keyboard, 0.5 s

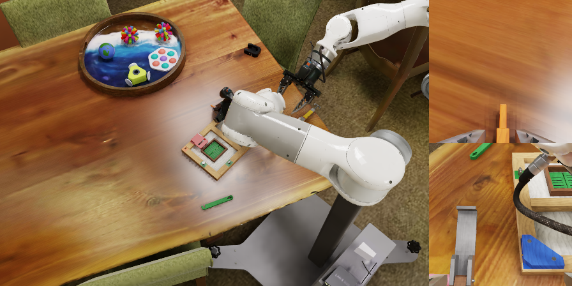R 239 1082 793, -58 53 -62, -73 0 68, 63. L 5 1188 859, -55 67 50, 67 0 74, 17. Camera 1204, 0 86 51, 100 0 0

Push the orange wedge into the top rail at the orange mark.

L> a1 f1 w1 x1
